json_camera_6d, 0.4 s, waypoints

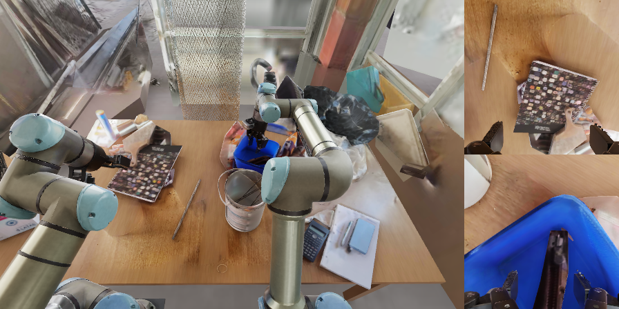R 110 -36 1133, -12 77 63, -52 -59 62, 59. L -384 40 723, -4 26 96, -100 0 -4, 88. Camera 976, 2 -67 -74
{"right": {"position": [0.110, -0.036, 1.133], "rotation": [-0.843, 0.251, -0.476, -0.524, -0.586, 0.618], "gripper": 0.059}, "left": {"position": [-0.384, 0.040, 0.723], "rotation": [0.013, 0.964, -0.264, -0.999, 0.001, -0.043], "gripper": 0.088}}

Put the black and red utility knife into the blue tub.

{"right": {"position": [0.119, -0.066, 1.073], "rotation": [-0.838, 0.249, -0.485, -0.530, -0.585, 0.614], "gripper": 0.087}, "left": {"position": [-0.384, 0.040, 0.723], "rotation": [0.013, 0.964, -0.264, -0.999, 0.001, -0.043], "gripper": 0.088}}
